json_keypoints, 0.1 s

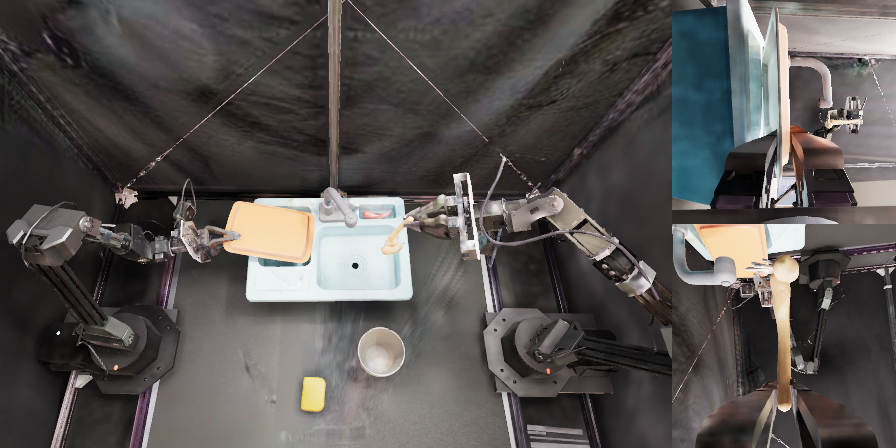R 149 -132 412, 3 91 -41, -99 7 8, 8. L 233 229 149, 14 -99 4, 3 4 100, 4. Camera -174 3 1055, 44 -1 -90, 1 -100 1
{"right": {"points": [145.2, -241.0, 461.2, 163.0, -132.5, 411.3, 135.6, -130.5, 413.5]}, "left": {"points": [216.3, 347.3, 144.2, 233.2, 229.0, 160.6, 232.6, 228.0, 136.8]}}

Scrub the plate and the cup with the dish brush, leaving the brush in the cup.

{"right": {"points": [145.1, -241.1, 461.0, 159.1, -132.3, 411.4, 139.2, -130.9, 413.0]}, "left": {"points": [216.3, 347.8, 135.0, 234.2, 229.7, 149.7, 233.5, 228.8, 129.7]}}
